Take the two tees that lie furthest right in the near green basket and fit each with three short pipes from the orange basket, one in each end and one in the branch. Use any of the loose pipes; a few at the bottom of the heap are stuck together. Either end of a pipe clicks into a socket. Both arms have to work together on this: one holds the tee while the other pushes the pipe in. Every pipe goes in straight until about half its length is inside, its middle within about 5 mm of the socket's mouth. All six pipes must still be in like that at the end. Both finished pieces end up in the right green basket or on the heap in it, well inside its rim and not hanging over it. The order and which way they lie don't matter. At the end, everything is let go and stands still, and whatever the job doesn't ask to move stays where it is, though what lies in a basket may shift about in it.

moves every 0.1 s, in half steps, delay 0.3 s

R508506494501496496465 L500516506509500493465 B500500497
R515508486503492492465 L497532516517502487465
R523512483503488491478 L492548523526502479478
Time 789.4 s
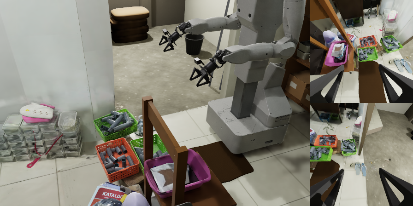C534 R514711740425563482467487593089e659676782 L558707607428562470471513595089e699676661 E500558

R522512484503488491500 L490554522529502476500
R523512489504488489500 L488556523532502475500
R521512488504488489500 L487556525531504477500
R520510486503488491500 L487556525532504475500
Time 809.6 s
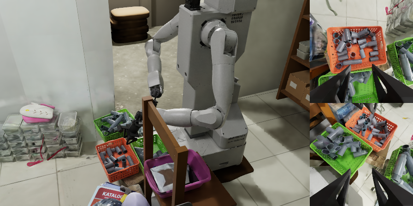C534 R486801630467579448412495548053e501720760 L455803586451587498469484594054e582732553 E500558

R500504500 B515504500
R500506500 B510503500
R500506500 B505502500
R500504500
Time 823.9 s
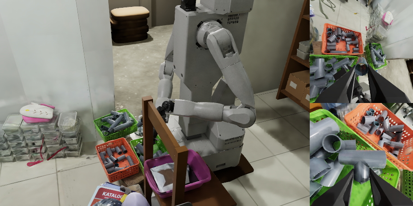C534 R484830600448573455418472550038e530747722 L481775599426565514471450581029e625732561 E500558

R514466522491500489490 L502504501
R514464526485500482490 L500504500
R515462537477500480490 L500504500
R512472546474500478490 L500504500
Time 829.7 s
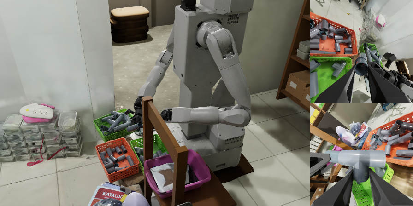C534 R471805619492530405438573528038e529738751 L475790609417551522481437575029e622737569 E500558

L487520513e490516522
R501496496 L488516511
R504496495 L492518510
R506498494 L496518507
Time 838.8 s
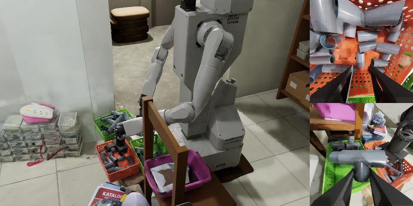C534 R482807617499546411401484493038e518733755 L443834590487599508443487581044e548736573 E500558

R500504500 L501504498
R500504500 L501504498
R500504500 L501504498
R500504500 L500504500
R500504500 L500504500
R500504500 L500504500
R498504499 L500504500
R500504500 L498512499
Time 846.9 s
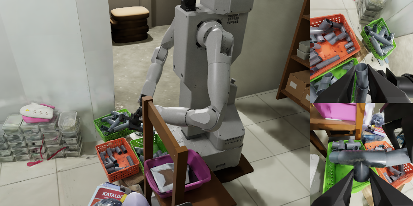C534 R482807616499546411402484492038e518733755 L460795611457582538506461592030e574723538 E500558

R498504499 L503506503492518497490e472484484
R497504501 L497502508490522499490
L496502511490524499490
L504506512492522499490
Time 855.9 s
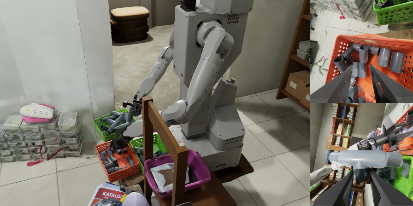C534 R469784634495492400482598493038e534735760 L431831597442580519571537560045e542723553 E500558

R500504500 L500504500
R502504501
R502504501
R500504500
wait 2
L497510501501502503500
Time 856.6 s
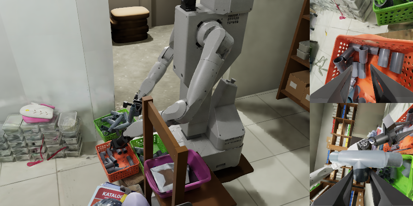C534 R470784634495492400482598493038e535735760 L431831597442580519571537560045e542723553 E500558

L496518505503500503500
R500504500 L495530509502498505500
R500504500 L495536515504498508500
L494536517504500506500
R500504500 L495536513503500503500
R500504500 L490530505
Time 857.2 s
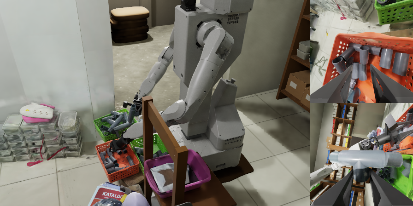C534 R470784634495492400482598493038e535735760 L429834597440578519569538561045e542724556 E500558

R500504500 L489526502
R500504500 L490522503
R500504500 L490522505
R500504500 L490524503
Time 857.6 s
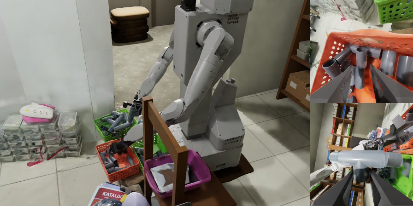C534 R470784634495492400482598493038e535735760 L428840598438576520568539562045e540727562 E500558

R500504500 L492524504
L494518506
R500504500 L496516505
R500504500 L497510503500500500460
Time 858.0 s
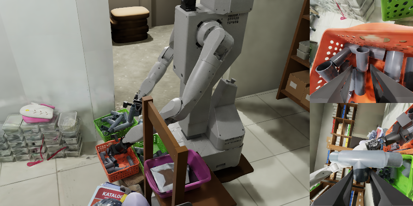C534 R470784634495492400482598493038e535735760 L426843598438576520568539562045e537728567 E500558

R500504500 L497506501500500500460
R500504500 L502496501500500500468
R500504500 L506488502500500500470
R500504500 L508468503500500500470
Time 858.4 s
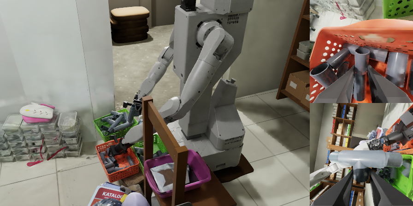C534 R470784634495492400482598493038e535735760 L425845598438576520568539562031e536729570 E500558

R500504500 L511456493500500500470
L516440484502498501490
R500504500 L517430481504498499490e543486424
R500504500 L512448483e535492447
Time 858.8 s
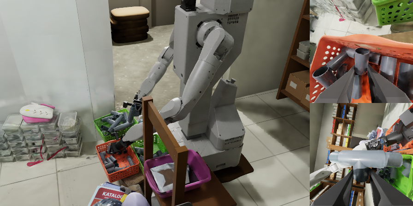C534 R470784634495492400482598493038e535735760 L427842602439576522569538561030e538728566 E500558

R500504500 L526458486507498498490
R500504500 L549462492511496491490
R500504500 L549458504515498493490
R500504500 L550462490515496493490
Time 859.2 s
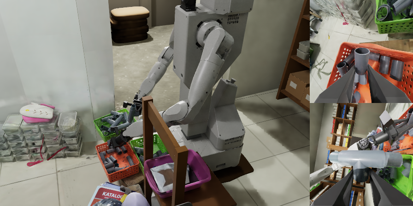C534 R470784634495492400482598493038e535735760 L428828600438575523568537563030e545724553 E500558

R500504500 L558466486520494490490
R500504500 L564468486521494488490
R500504500 L571472491521494488490
R500504500 L572470495524494487490
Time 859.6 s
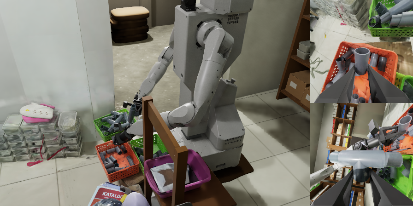C534 R470784634495492400482598493038e535735760 L437820602442575531569526568030e552722545 E500558

R500504500 L571470497525494488490
R500504500 L570470492523494489490
R500504500 L570470492524494487490
R500504500 L572470495524496487490e567490472
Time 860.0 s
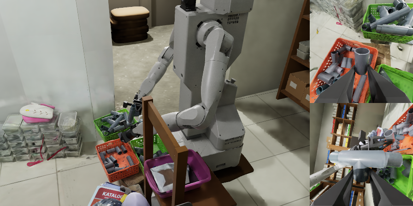C534 R470784634495492400482598493038e535735760 L449812602447574541568508573030e563719536 E500558

R500504500 L570470494523496489490e568490475
R500504500 L575472498525494488490
R500504500 L578478499524494485490
R500504500 L574474500526494486490
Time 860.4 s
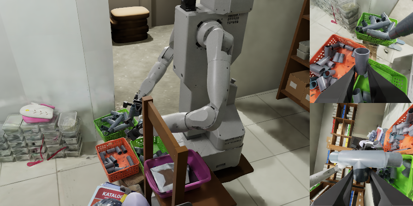C534 R470784634495492400482598493038e535735760 L461804602450570552565491575030e574715530 E500558

R500504500 L568468504530494485490
R500504500 L548478502522496491490
R500504500 L541488510523494489490
R500504500 L541486522530492485490
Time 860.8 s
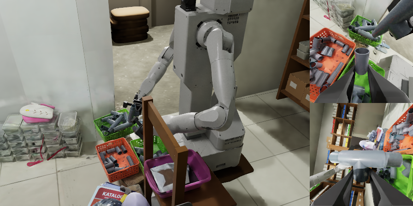C534 R470784634495492400482598493038e535735760 L475797604455564563561471574030e584712525 E500558

R500504500 L536490536538492481490
R500504500 L531500545537494483490
R500504500 L522504546536492483490
R500504500 L517506548536492483490
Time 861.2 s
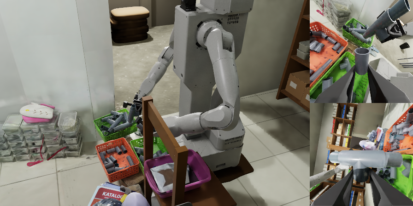C534 R470784634495492400482598493038e535735760 L483793607457554572554451569030e590710524 E500558

R497508484 L517502550537494483490e514542534
R496510467 L516502552537494483490e515544537
R494510456 L520508551538492481490
R489506452 L524510553536494481490
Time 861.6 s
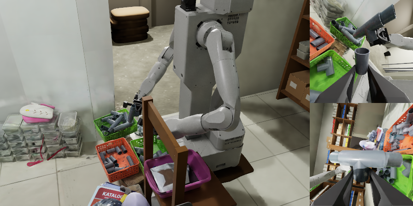C534 R470784634495492400482598493038e535735759 L487791615459539582545430555030e592714527 E500558

R491504470 L514508532521496488490
R490506473 L501504522515496493490
R494508475 L495500515515496493490
R492508474 L491498514515496493490
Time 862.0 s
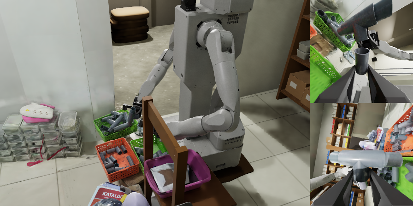C534 R470785627495491401483598492038e534738754 L490791624459523588534414538030e594720533 E500558

R494504481 L496502511508498496490
R496506492 L494502511508500496490
R499504497 L489502507508500496490
R496506499 L485502506508498496490
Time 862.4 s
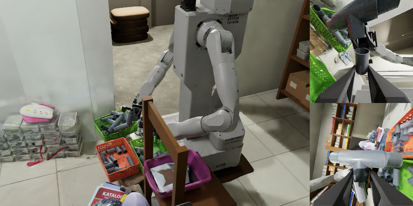C534 R469786623495491401483598492038e533739751 L489790627457517589529410531030e594723536 E500558

R496506499 L484498503
R498504499 L484496499
R498504499 L480496495
R498504499 L484498497
